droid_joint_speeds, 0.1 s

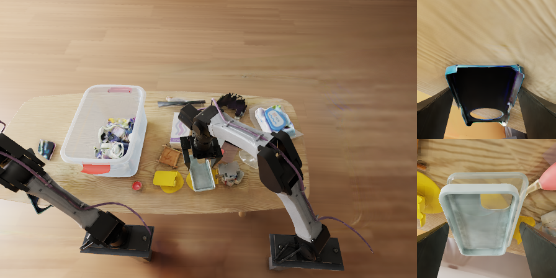R joints 50 132 114 -65 -7 34, 258 58 59, -1 17 -99, 28 -94 -17, 87. L joints 64 134 109 -66 0 18, 176 685 15, -1 -2 -100, 71 -70 1, 77. Camera -137 3 865, 54 3 -84, 6 -100 0

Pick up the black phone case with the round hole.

[-0.01, 0.00, -0.01, 0.00, 0.00, -0.01, 0.00, 0.00, 0.00, 0.00, 0.00, 0.00, 0.00, 0.24]
